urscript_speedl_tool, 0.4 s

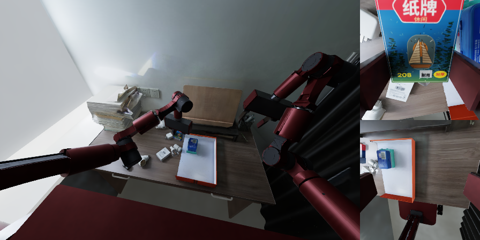R 331 394 427, -23 96 16, 95 26 -18, 92. L -11 601 515, 0 100 0, 89 0 -45, 55. Base. Head 10 42. Camera 704, 0 67 74, 100 0 0

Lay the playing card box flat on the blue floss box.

speedl(in_tool([0.000, -0.001, 0.000, 0.00, 0.00, 0.00]), a=5) # right
rq_move(1) # right
speedl(in_tool([-0.009, 0.186, 0.013, 0.00, -0.01, -0.55]), a=5) # left
rq_move(132) # left
set_base([0.000, 0.000, 0.003])
set_head([0.00, 0.00])
